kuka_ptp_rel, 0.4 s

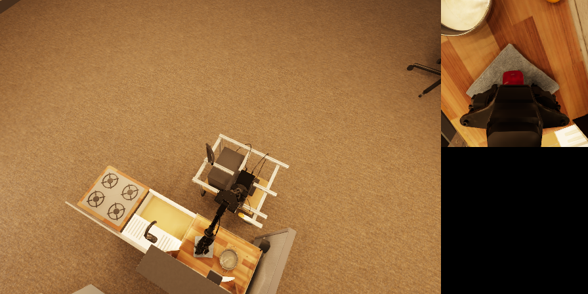R joints -5 23 21 3 46 -74, 327 -39 27, 2 0 -100, 91 -41 2, 46. Camera 331 63 1338, -39 -21 -90, -47 88 0

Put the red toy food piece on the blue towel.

PTP_REL {A1 1.67, A2 -5.29, A3 0.78, A4 0.12, A5 4.86, A6 -0.07}
GRIP(47.6)
